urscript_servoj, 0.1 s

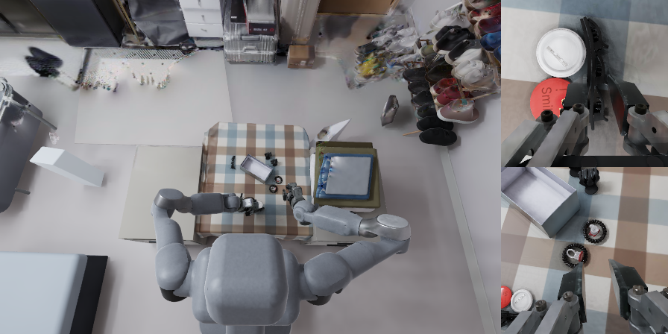R joints -2 27 -79 112 92 -5 40, 428 -207 182, 55 15 -82, 26 -97 0, 25. L joints 8 -68 86 -76 -46 18 7, 337 -42 15, 5 -46 -88, -99 -11 0, 20. Camera 63 1 1528, 34 0 -94, 3 -100 1
servoj([-0.0306, 0.4783, -1.3793, 1.9601, 1.6120, -0.0816, 0.6929]) # right
rq_move(183) # right
servoj([0.1324, -1.1906, 1.5009, -1.3218, -0.8063, 0.3089, 0.1159]) # left
rq_move(198) # left

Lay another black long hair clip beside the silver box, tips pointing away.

rq_move(186) # right
servoj([0.1196, -1.1786, 1.4974, -1.3522, -0.8107, 0.3257, 0.1123]) # left
rq_move(234) # left
